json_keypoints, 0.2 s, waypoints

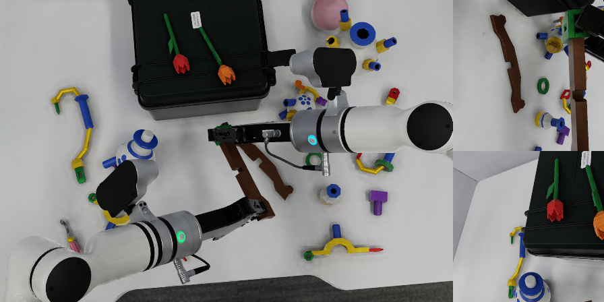R 413 13 162, 21 72 -66, 27 -70 -67, 42. L 293 -22 164, 27 -70 -66, 29 -60 75, 10. Camera 160 27 977, 27 -1 -96, -5 -100 0
{"right": {"points": [387.2, -73.1, 241.2, 404.6, 34.7, 182.6, 421.1, -8.6, 140.9]}, "left": {"points": [260.0, 62.2, 242.9, 297.3, -30.6, 175.0, 288.7, -12.7, 152.4]}}

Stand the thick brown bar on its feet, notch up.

{"right": {"points": [383.6, -85.1, 252.4, 401.1, 22.5, 193.2, 418.0, -21.5, 151.6]}, "left": {"points": [261.1, 63.1, 243.7, 297.3, -26.7, 172.1, 291.6, -14.8, 157.0]}}
